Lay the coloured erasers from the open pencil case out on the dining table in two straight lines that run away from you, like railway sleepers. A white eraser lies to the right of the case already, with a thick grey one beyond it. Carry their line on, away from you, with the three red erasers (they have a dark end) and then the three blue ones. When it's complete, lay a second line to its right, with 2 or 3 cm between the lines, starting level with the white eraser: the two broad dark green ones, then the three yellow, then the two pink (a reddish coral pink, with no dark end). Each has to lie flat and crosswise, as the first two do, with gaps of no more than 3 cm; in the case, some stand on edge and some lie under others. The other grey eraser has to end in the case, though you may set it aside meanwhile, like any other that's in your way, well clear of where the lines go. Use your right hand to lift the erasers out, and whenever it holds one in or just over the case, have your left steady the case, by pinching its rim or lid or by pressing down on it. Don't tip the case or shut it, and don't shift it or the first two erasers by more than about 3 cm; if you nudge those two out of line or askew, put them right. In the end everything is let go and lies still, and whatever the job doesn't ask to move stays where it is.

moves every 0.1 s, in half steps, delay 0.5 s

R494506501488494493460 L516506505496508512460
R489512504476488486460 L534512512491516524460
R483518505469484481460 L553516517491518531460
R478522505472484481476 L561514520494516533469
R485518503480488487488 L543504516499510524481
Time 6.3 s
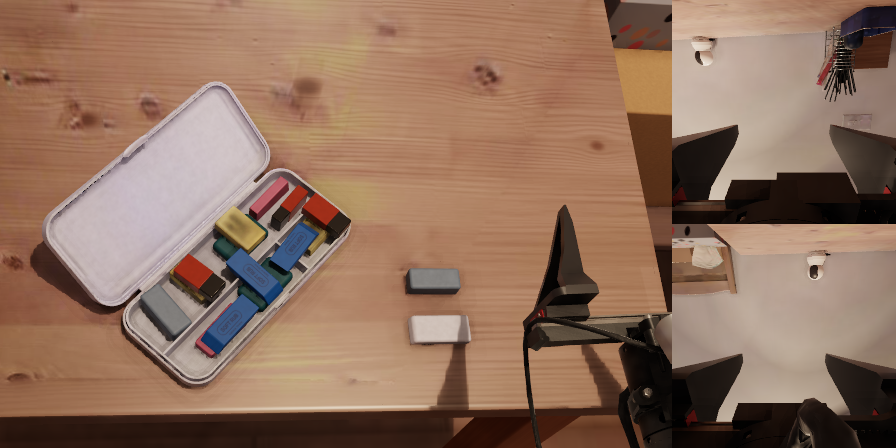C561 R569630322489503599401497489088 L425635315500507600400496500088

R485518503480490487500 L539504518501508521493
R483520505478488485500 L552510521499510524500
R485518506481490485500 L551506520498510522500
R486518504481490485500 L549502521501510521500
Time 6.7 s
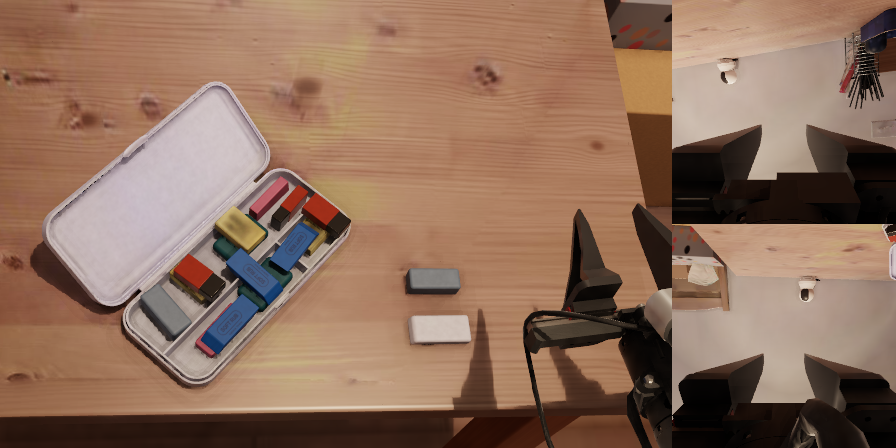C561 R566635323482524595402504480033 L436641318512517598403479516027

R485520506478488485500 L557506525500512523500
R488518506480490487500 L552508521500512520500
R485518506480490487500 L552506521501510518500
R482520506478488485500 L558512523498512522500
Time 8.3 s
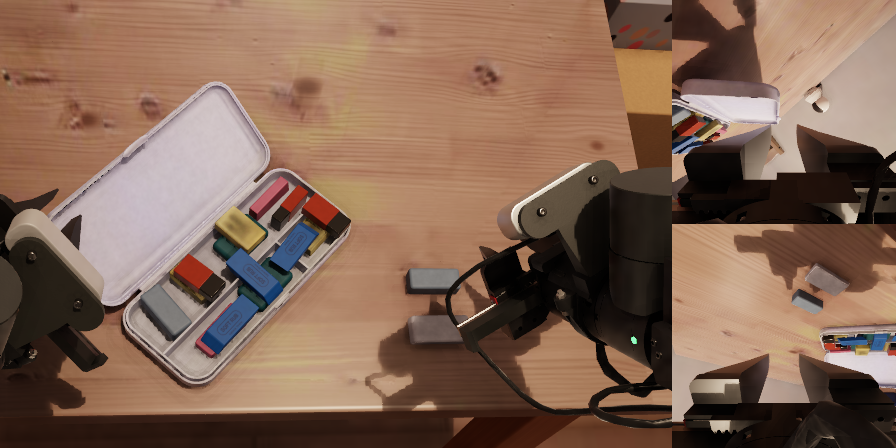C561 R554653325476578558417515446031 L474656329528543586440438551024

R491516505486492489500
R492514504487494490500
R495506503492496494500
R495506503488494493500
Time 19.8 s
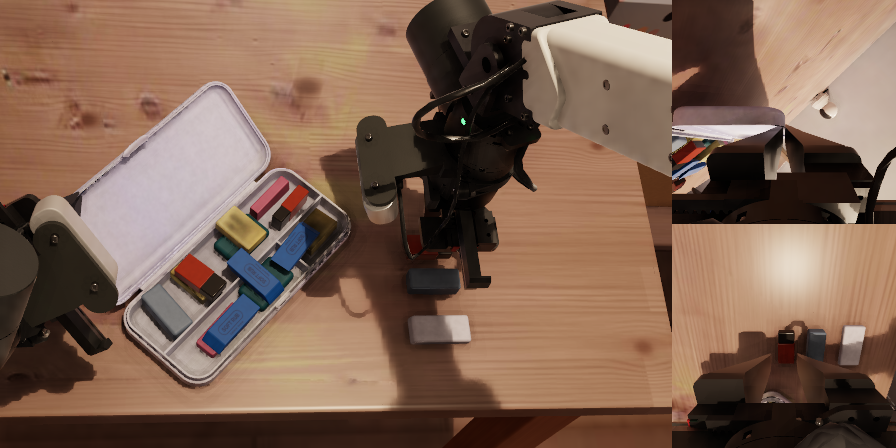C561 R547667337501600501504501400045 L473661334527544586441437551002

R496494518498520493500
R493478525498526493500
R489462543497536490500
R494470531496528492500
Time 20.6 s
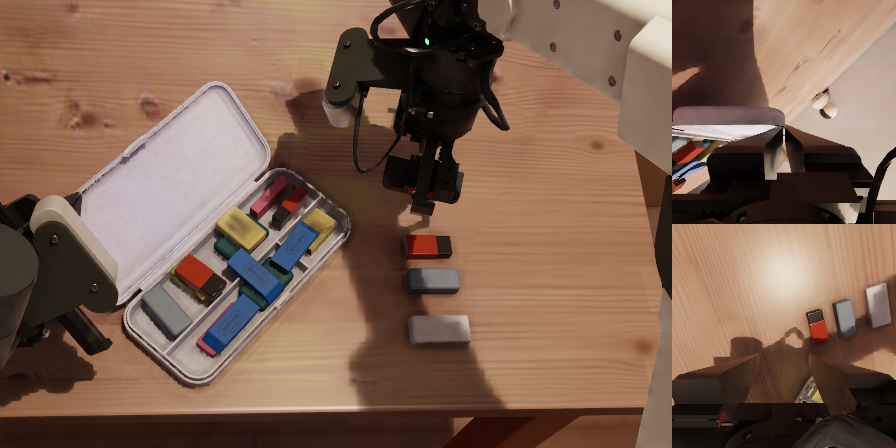C561 R543663350509600498471500404053 L473661334527544586441437551002

R501494498
R501496498
hold
hold
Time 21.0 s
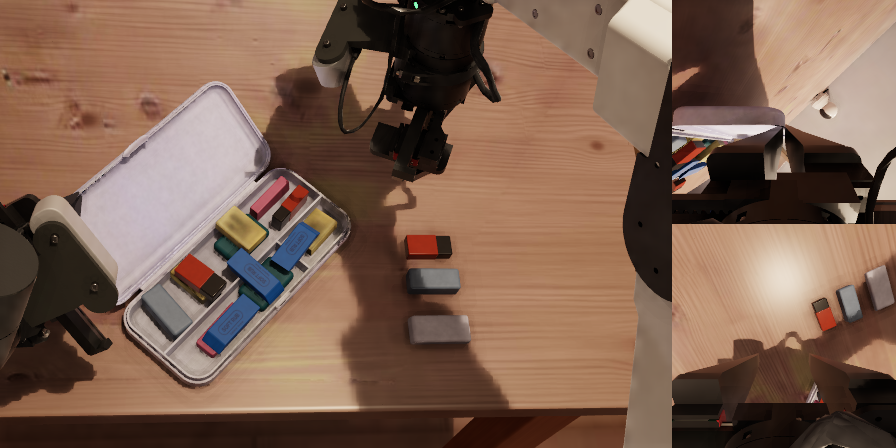C561 R543663351510599495466499406053 L473661334527544586441437551002

hold
hold
R478500493501506498500
R454500484500514497500
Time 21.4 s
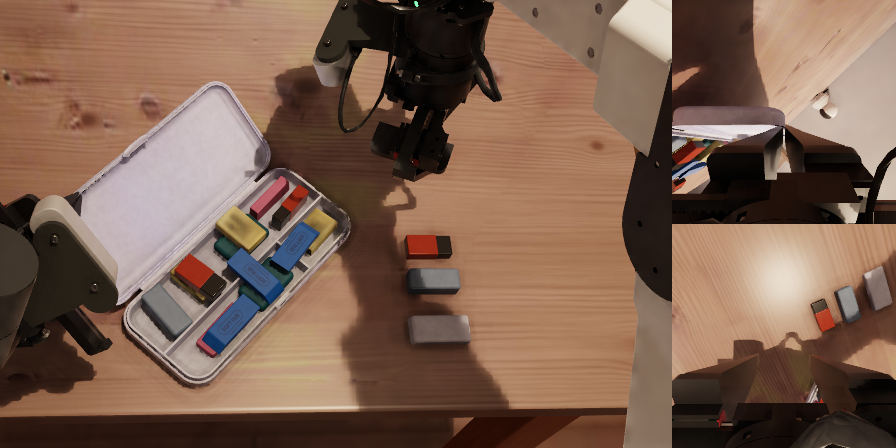C561 R543662350511599494466499406053 L473661334527544586441437551002

R435502476500518497500
R431506474498518496500
R431508474498516496500
R431512474497518498500
R431516474497520498500
R446514478498516499500
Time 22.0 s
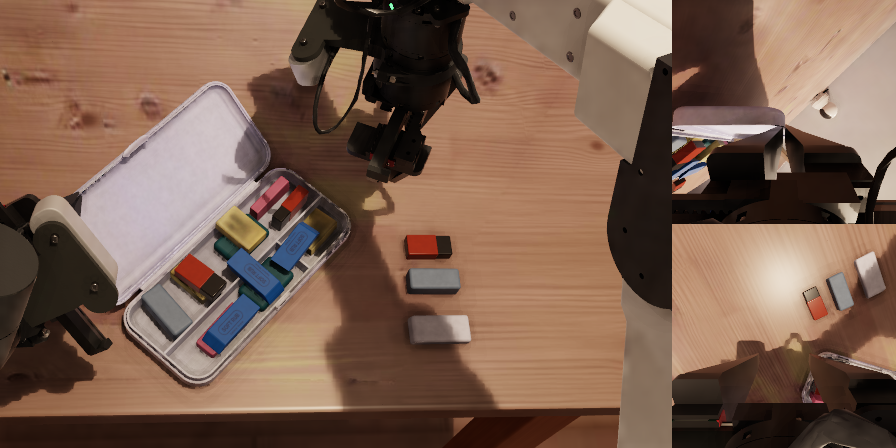C561 R536662348512599495460500408053 L473661334527544586441437551002

R461518482497518498500
R470524489498520496500
R483528492498514496500
R494526495498506499500
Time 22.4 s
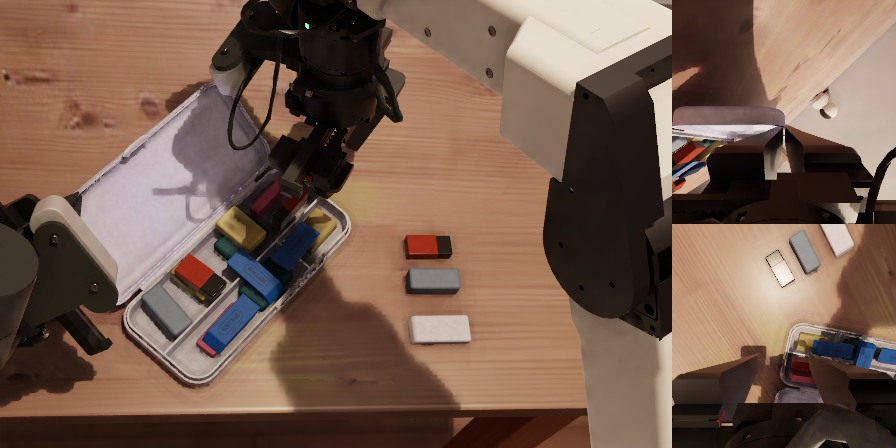C561 R521664343514599493451501413053 L473661334527544586441437551002

R499524502
R499526502
R499524502
R500520503
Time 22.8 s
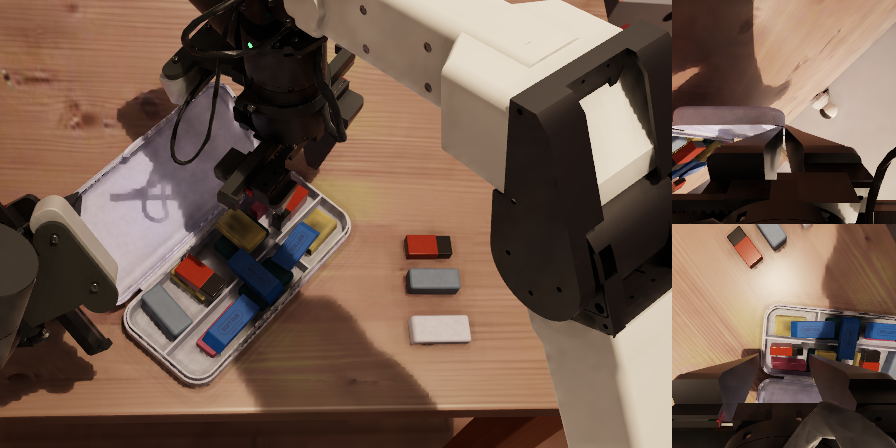C561 R516667341516598491444501417053 L473661334527544586441437551002

R500512503499502502478
R500506503499502502478
R502504501500502500487
R500502500500502500492
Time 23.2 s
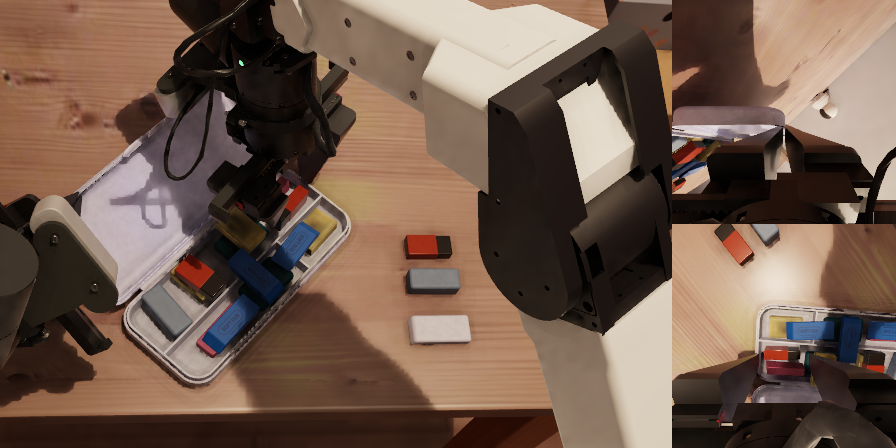C561 R516671341516598491444501417053 L473661334527544586441437551002

R500492500500500500492
R500482500500500500492
R501464498
R501450498
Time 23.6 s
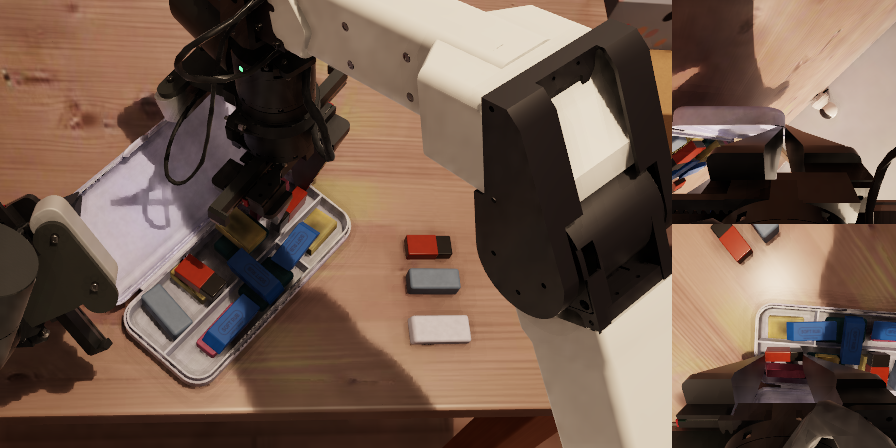C561 R516671341515598491443501418039 L473661334527544586441437551002

R501462498
R502482497
R502496497
hold
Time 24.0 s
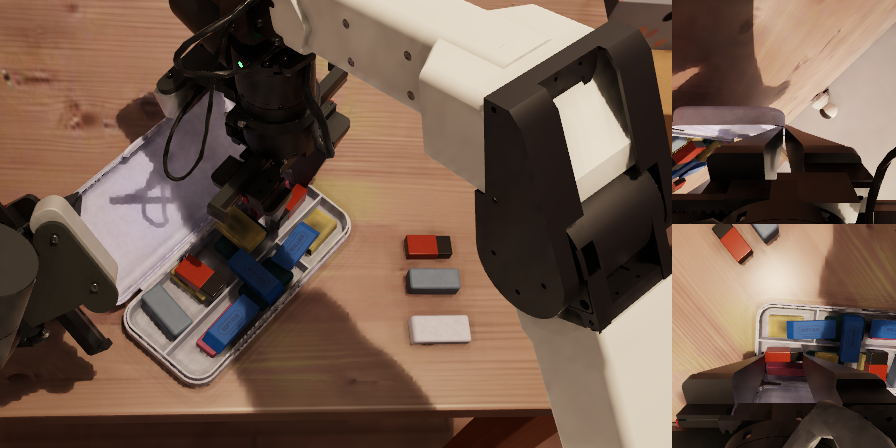C561 R516669341516598490443501418039 L473661334527544586441437551002

hold
R506494499511510506490
R512492501522518515490
R521490509529524518490
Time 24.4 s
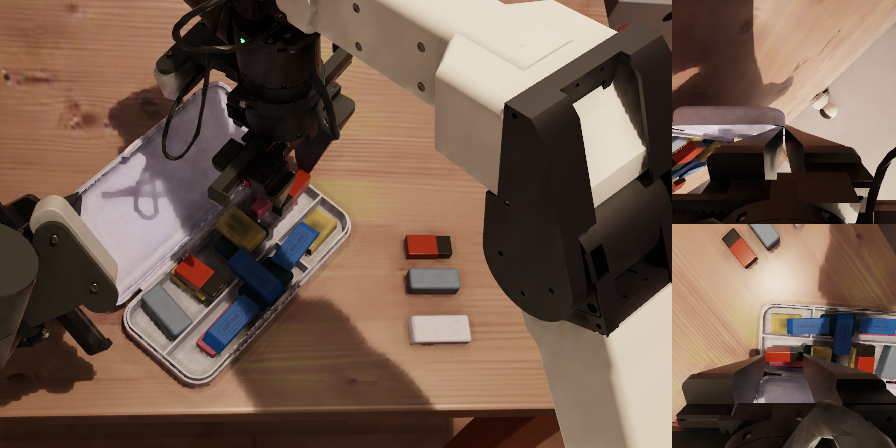C561 R516665341516598491443501418039 L473661334527544586441437551002

R527494514534526519490
R533498513534526519490
R533498516535526517490
R535498517535526517490
R535498517535526517490
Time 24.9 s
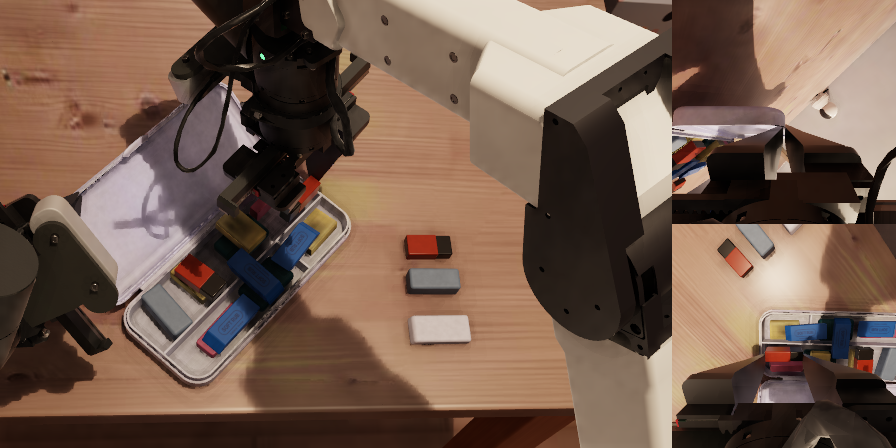C561 R519663340509600498436505423039 L473661334527544586441437551002

R536498518535526517490
R536498518535526517490
R536500518535526517490
R536500518536528518490
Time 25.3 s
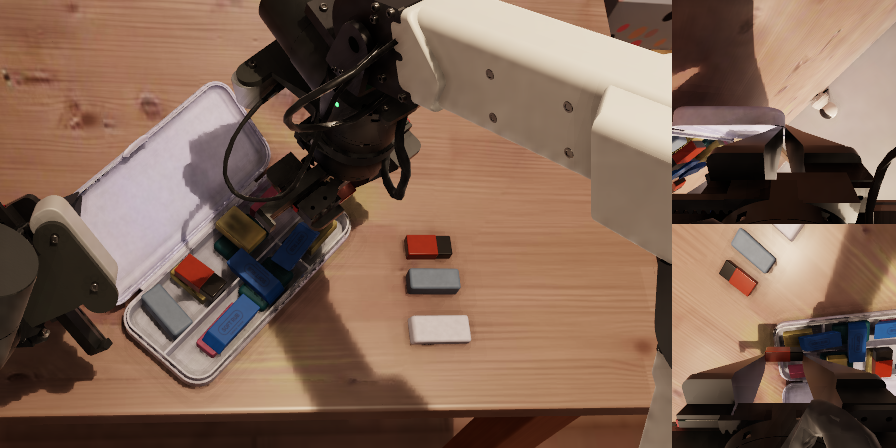C561 R527664339499598518423511438039 L473661334527544586441437551002

R536498518536528518490
R538498520536526518490
R538500520536526518490
R536502518536528518490
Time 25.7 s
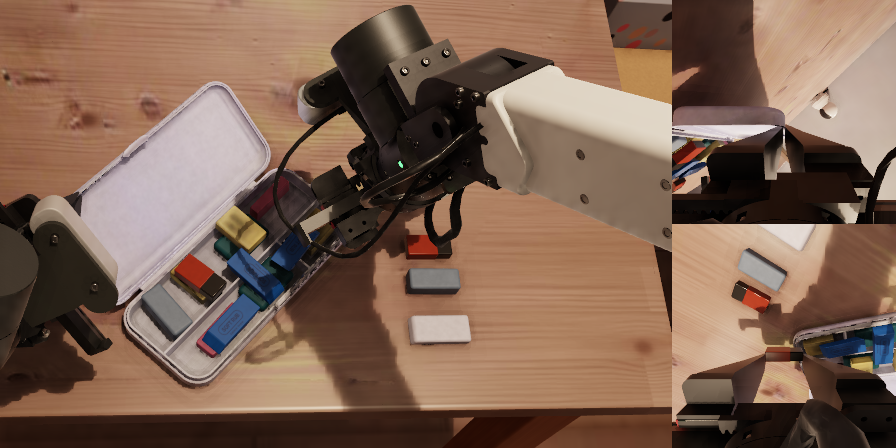C561 R535666339494593536413513453039 L473661334527544586441437551002

R531502519536528518490
R528504519536528518490
R518502519539528518490
R511498519539528518490
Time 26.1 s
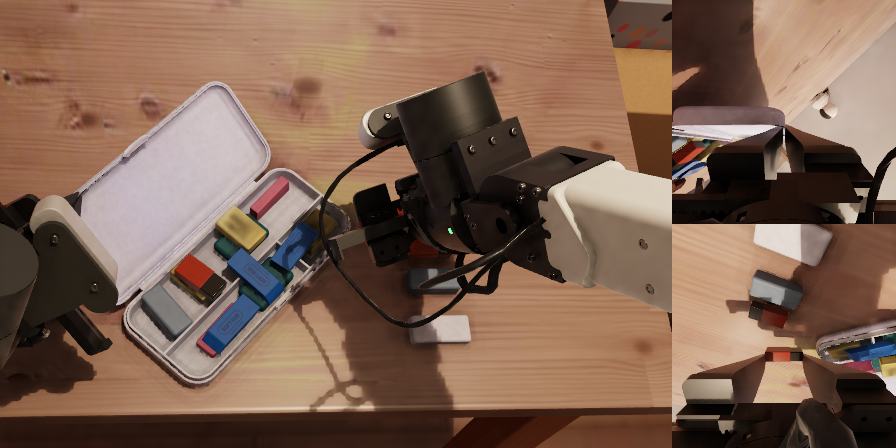C561 R542668339492585551406511467039 L473661334527544586441437551002

R501500518527518514490
R499504517517510508490
R499506512510504503490
R501508506506502502490
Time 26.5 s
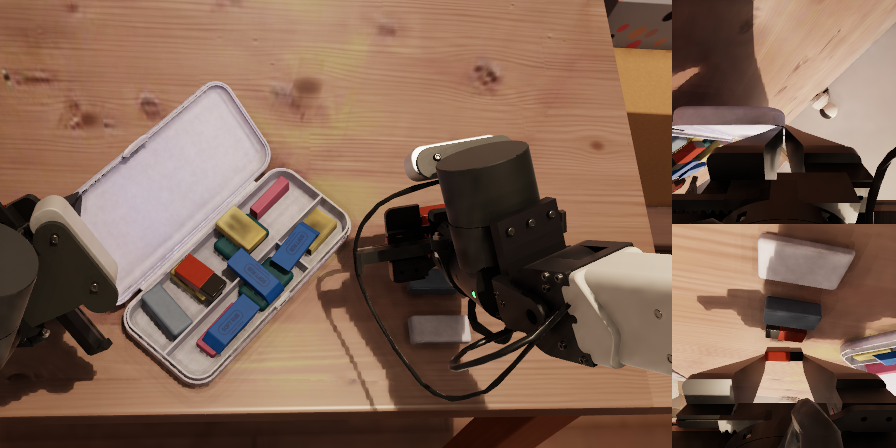C561 R547672340494574567401506484039 L473661334527544586441437551002

R502504501503502500514
R504504498500500500511
R502492497500500500507
R502478501
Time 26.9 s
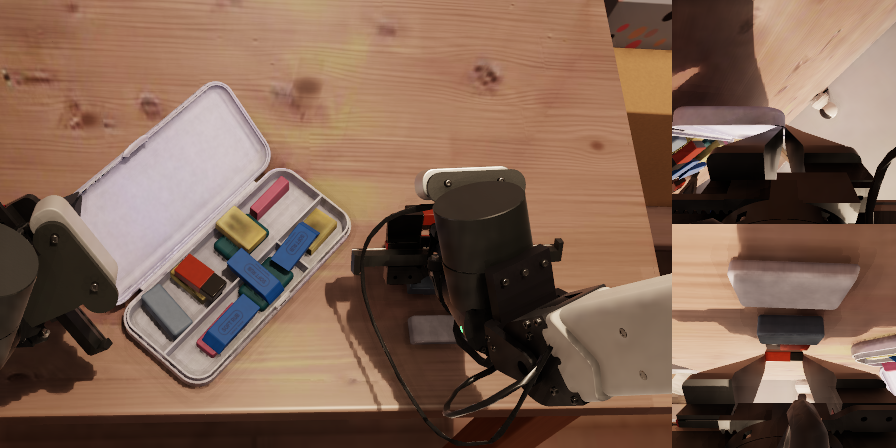C561 R547674342495565576400501492039 L473661334527544586441437551002

R500460503
R500446503
R502462501
R503488500
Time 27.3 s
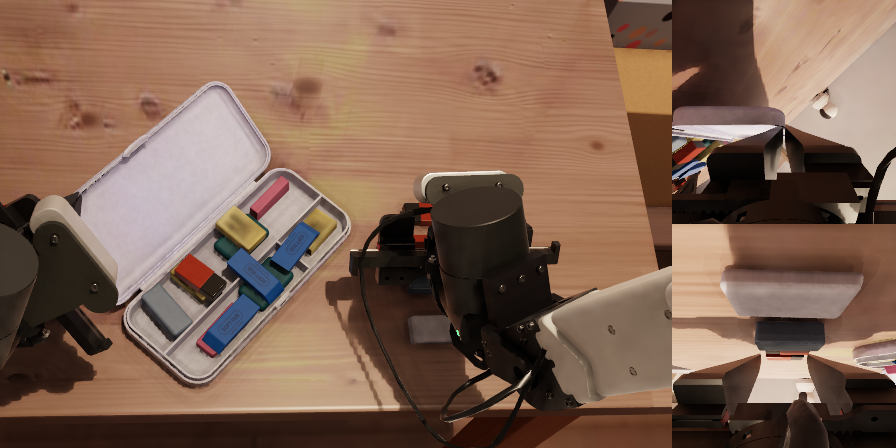C561 R547674342495566575400501492049 L473661334527544586441437551002

hold
hold
R500496503
R500496503
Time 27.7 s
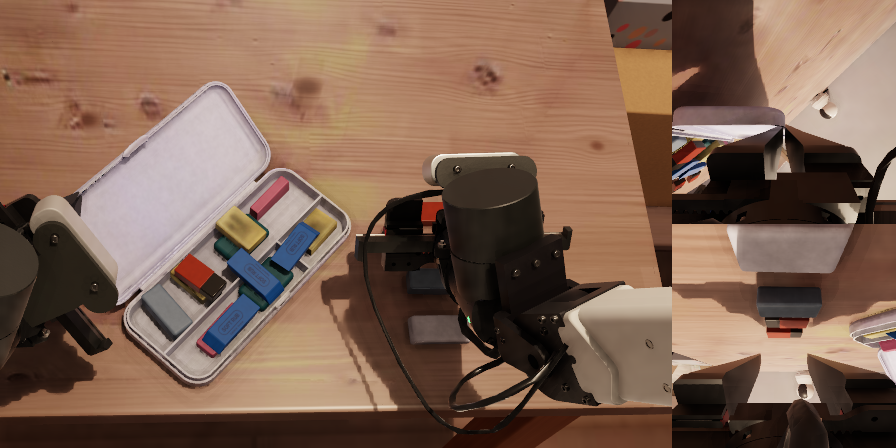C561 R547667342495565576400501492049 L473661334527544586441437551002

R500496503
R500496503
hold
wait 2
R492494497488510503500
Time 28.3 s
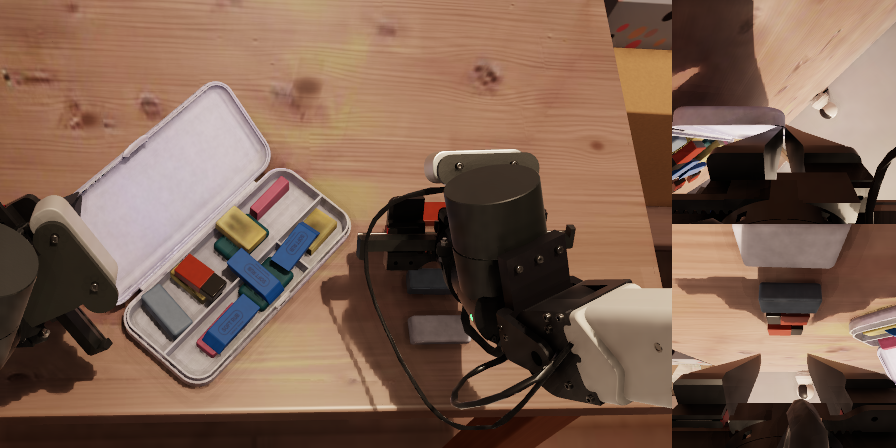C561 R547667342495565575400501492049 L473661334527544586441437551002

R486492492473520505500
R475496483464526507500
R473508473460528509500
R468512470460528509500
R468510470460528509500
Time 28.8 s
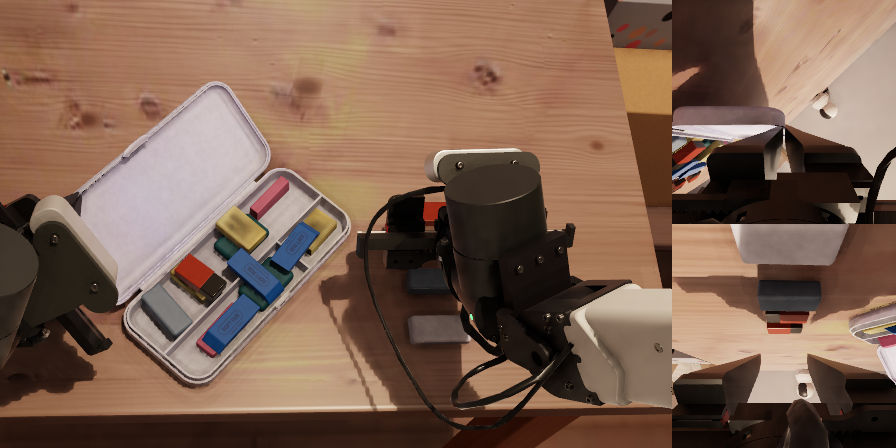C561 R546666342495566575400500494049 L473661334527544586441437551002

R470510471458528508500
R470510471458528508500
R483510476472518506500
R474494472472518506500
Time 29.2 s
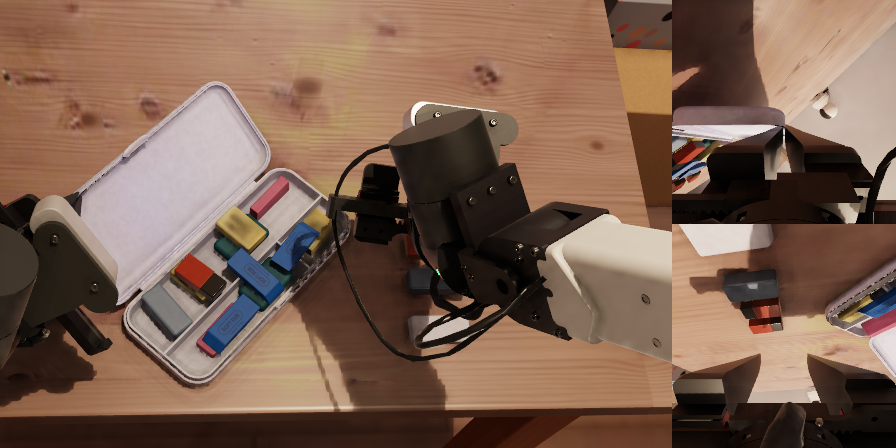C561 R539664340502582557401494512049 L473661334527544586441437551002

R457474471467520507500
R466480476475516506500
R493498477486508499500
R507506485492502497500
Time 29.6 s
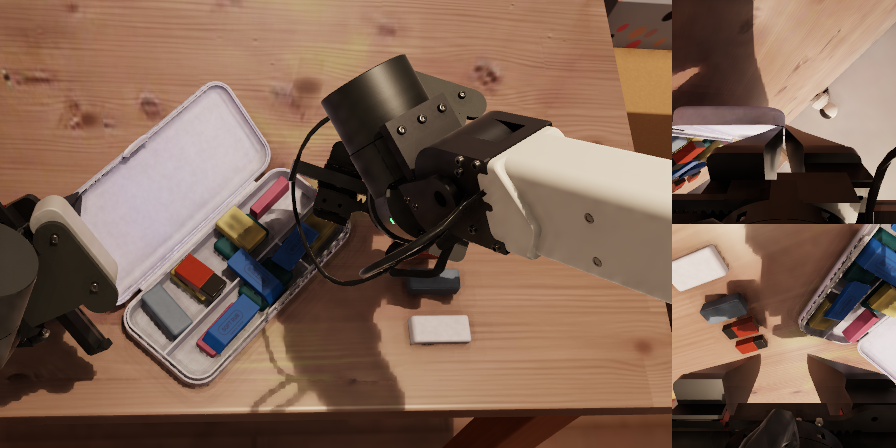C561 R533665338504592539404493527049 L473661334527544586441437551002

R502504491
R502502494
R502502494
R501502496
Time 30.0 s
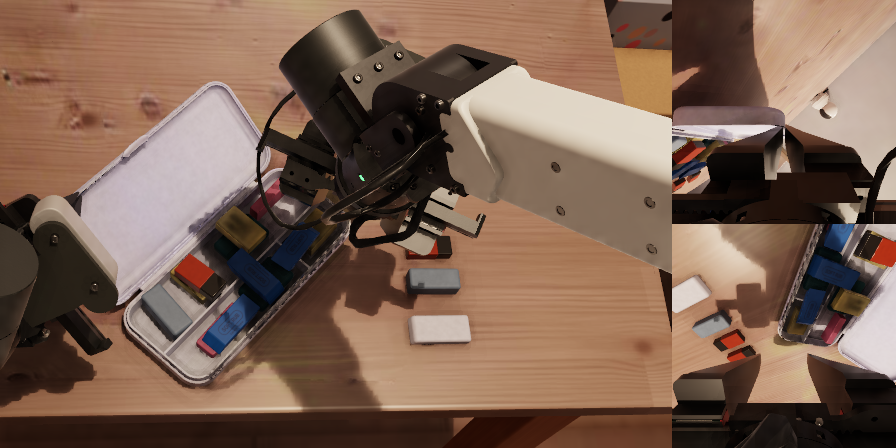C561 R528661335504596529407493536049 L473661334527544586441437551002

hold
hold
hold
hold
R482500494494506501500
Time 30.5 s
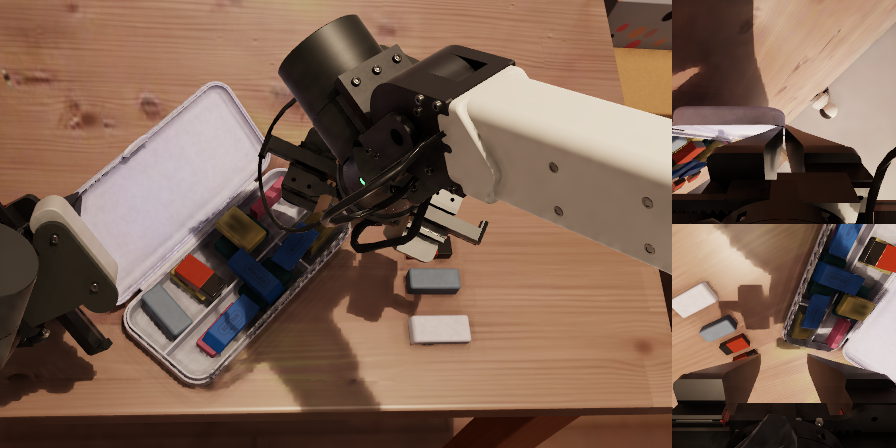C561 R528661335504596528407494536049 L473661334527544586441437551002

R463502486488510503500
R443504478483512505500
R435506472482512504500
R449504475488510503500
R450506476488510503500
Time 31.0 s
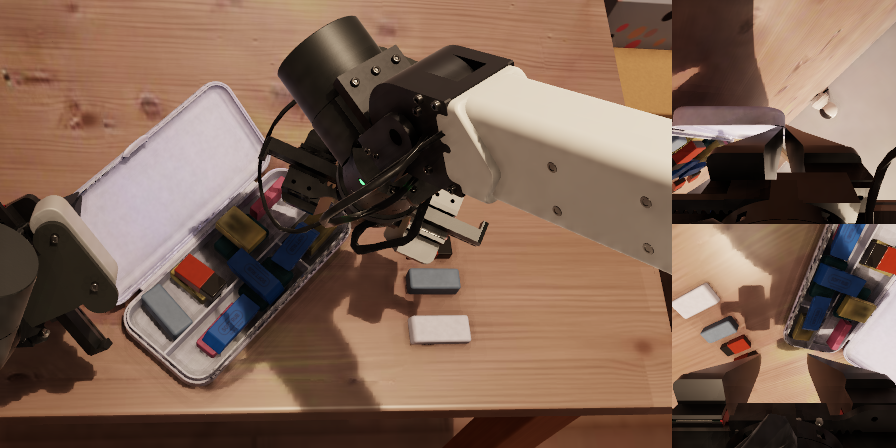C561 R526661334504597526407494537049 L473661334527544586441437551002

R443508475486512502500
R443510475488510503500
R444514474486510502500
R440516476483512502500
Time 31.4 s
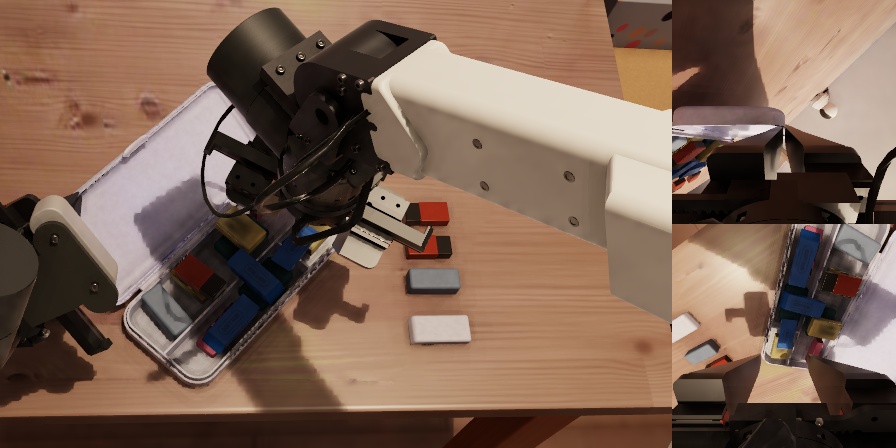C561 R516662330503598517409495542049 L473661334527544586441437551002

R453524478482514504500
R474526482480514502500
R492522491487510500500
R501520496496506499500
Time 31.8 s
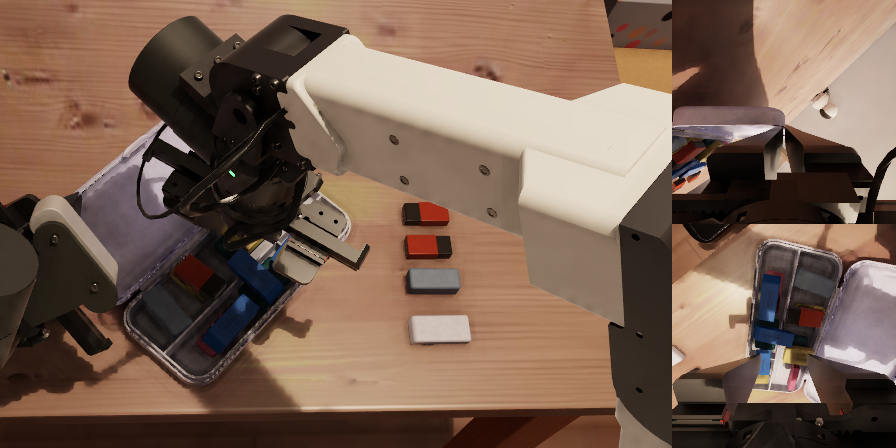C561 R502664326501600509412497548049 L473661334527544586441437551002

R506520499
R503522502
R503520502
R503518502
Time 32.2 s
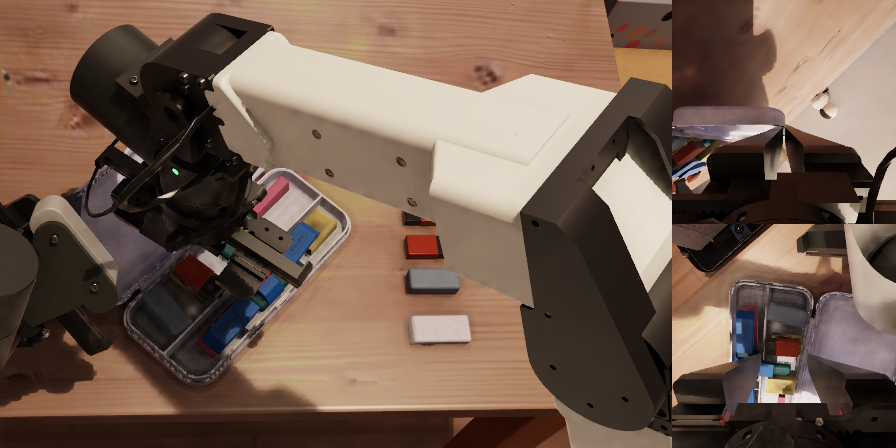C561 R497667324500600500416500554049 L473661334527544586441437551002

R503510502498500499482
R504506501498500499482
R504502501498500499489
R506500502500500497492
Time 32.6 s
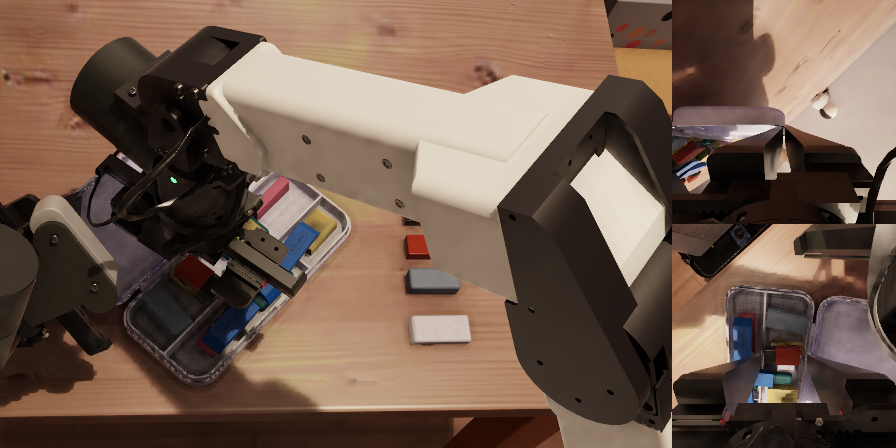C561 R497671323500600499416500555049 L473661334527544586441437551002

R506490502500500497492
R507482501500500497492
R507466501
R507452501
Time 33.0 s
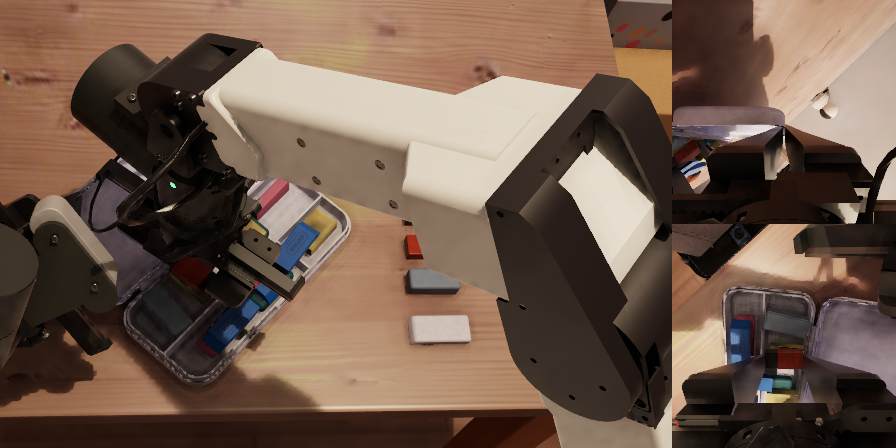C561 R497671323500600499416500555039 L473661334527544586441437551002

R507466501
R508488499
R507500498
R506502499
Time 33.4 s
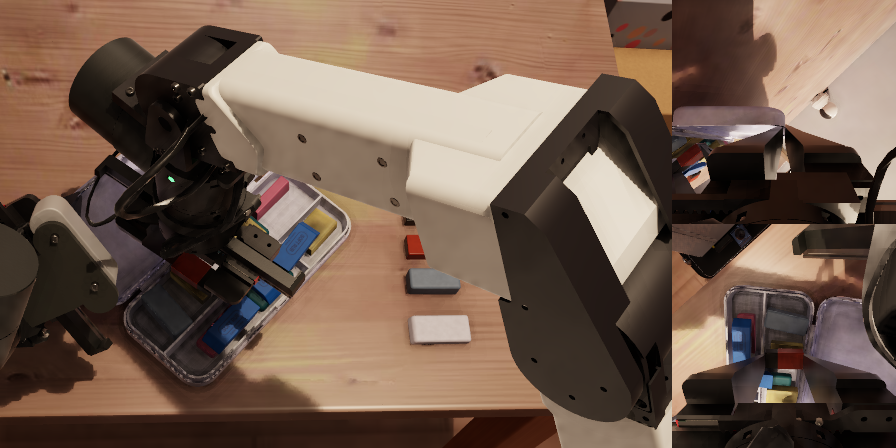C561 R497669323500600499416501555039 L473661334527544586441437551002

R506502499
R504500501
R504502501
R504502501
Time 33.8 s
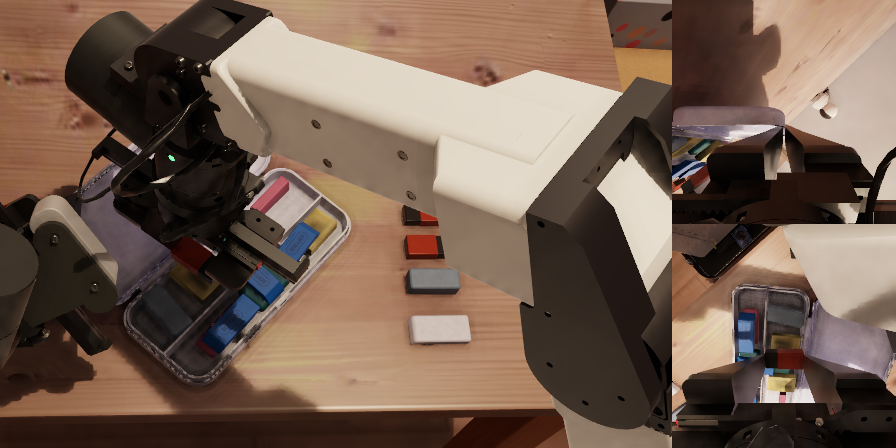C561 R497664324500600499416500555039 L473661334527544586441437551002

hold
hold
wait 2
R517496511500490500490
R534492522500480500490
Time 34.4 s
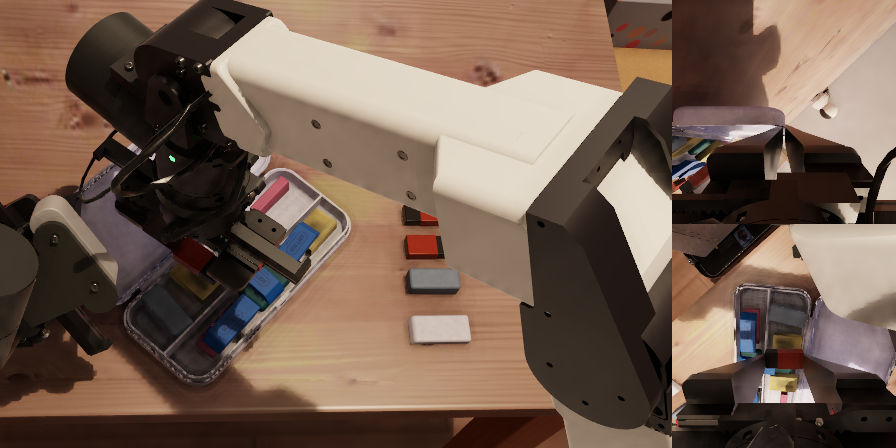C561 R497664323501600499416501555039 L473661334527544586441437551002

R552492534502474501490
R561494538502472501490
R551496535502476501490
R548498536502478501490
R553500537500476503490
R556500539500478503490
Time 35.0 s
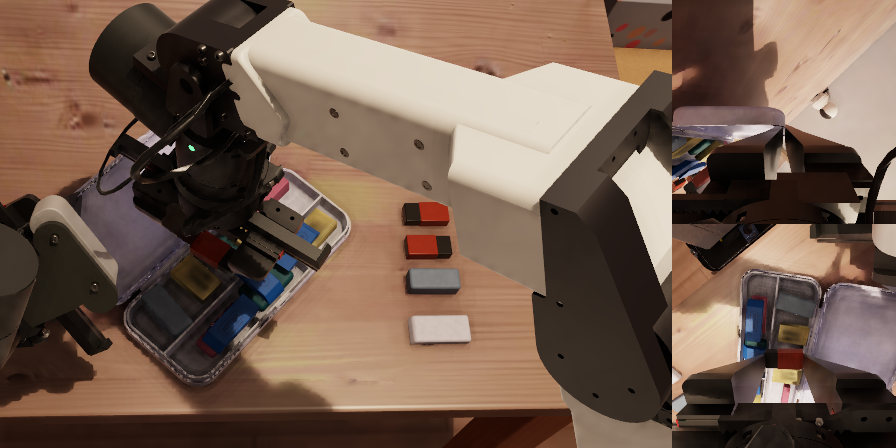C561 R503664327501600499412502547039 L473661334527544586441437551002

R556502539502478504490
R554502538502476504490
R553502537502476504490
R551506538502476504490
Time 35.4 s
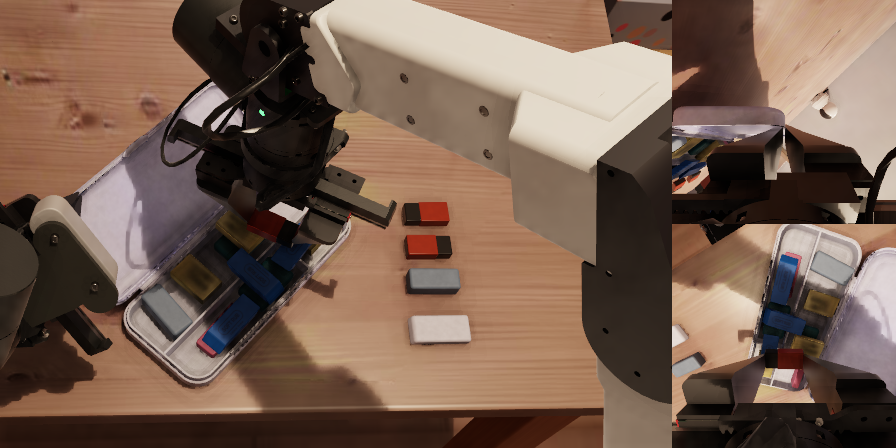C561 R514664333502600498407502535039 L473661334527544586441437551002

R553508539500476503490
R551508538500478503490
R551514538500476503490
R552516541503472502490
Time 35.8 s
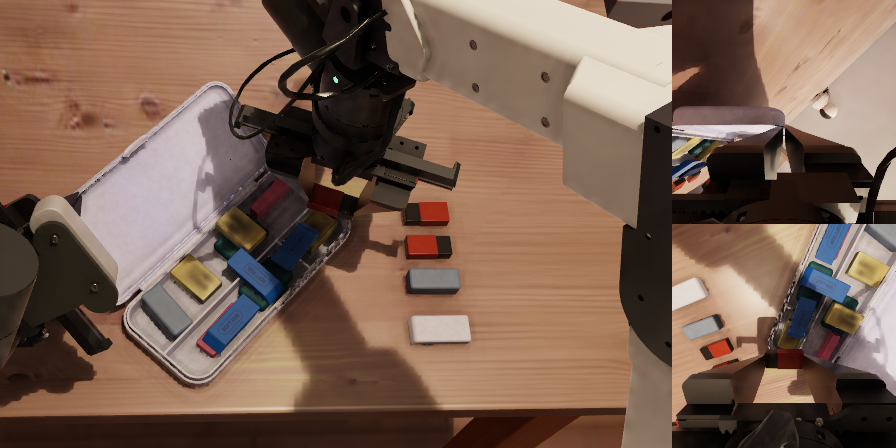C561 R528665341502600499403502522039 L473661334527544586441437551002

R538514533503478502490
R524518524502476504490
R515522520502472504490
R509526515502480504490
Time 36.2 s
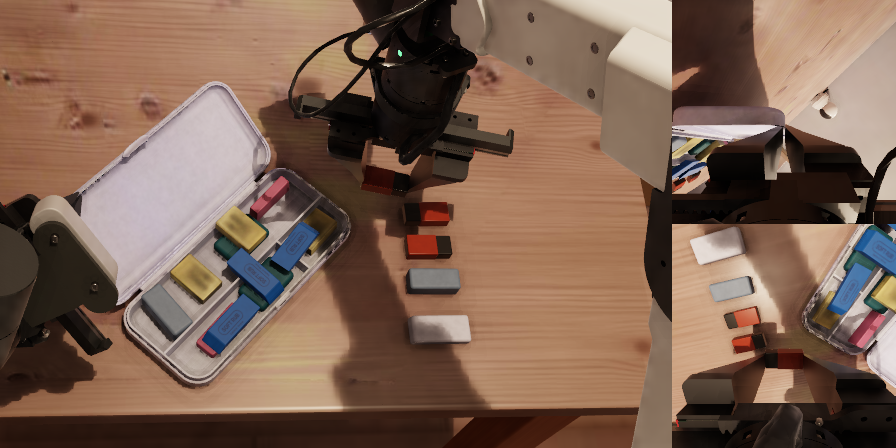C561 R538667347502600498401503512039 L473661334527544586441437551002

R498526509502490504490
R492522504502496504490
R492516504
R491506505502498504514
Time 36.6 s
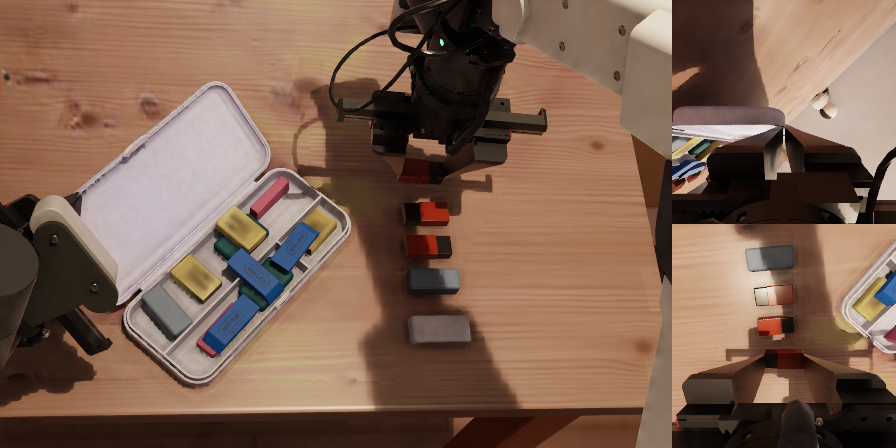C561 R546672351503600499400502496039 L473661334527544586441437551002

R492502504502498504511
R492490504500498503506
R492482504
R493462502
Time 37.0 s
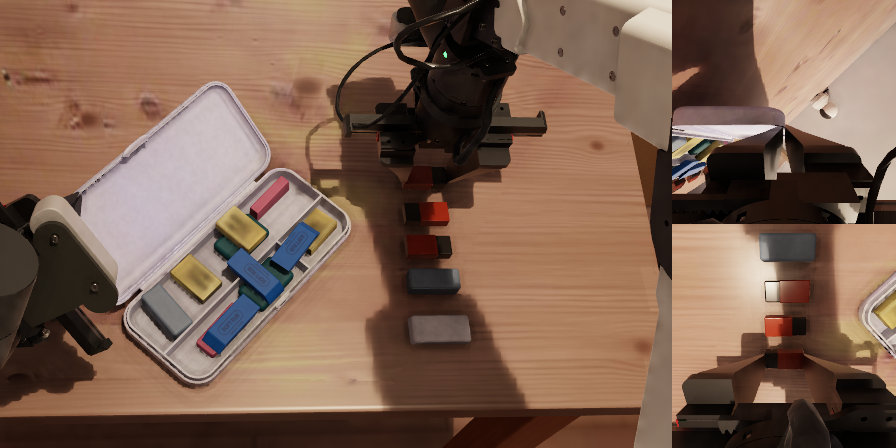C561 R546675352502600499400502493039 L473661334527544586441437551002

R493448499
R493458499
R493482499
R494496498
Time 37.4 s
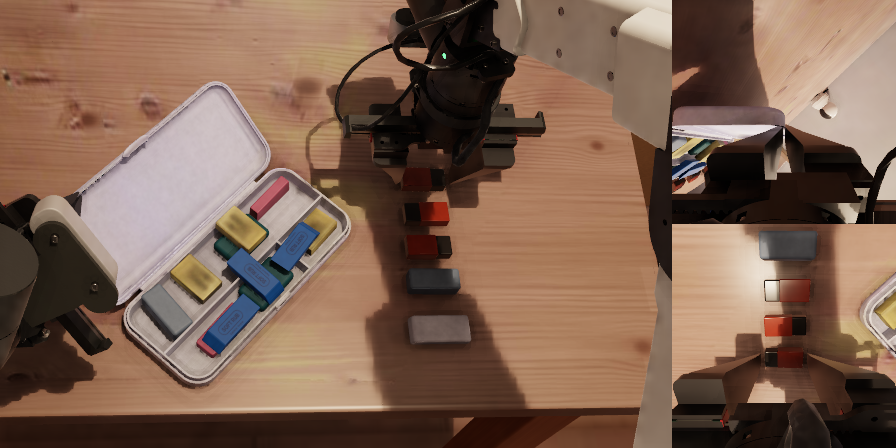C561 R546674352502600499400502493049 L473661334527544586441437551002

R492498501
R492498501
R492498501
R493498502
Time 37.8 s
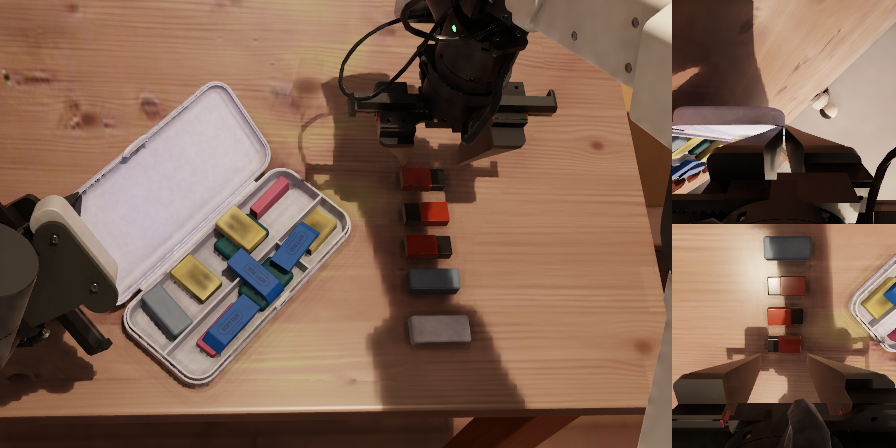C561 R546668352502600499400502493049 L473661334527544586441437551002

R495498503
R496498502
hold
hold
hold
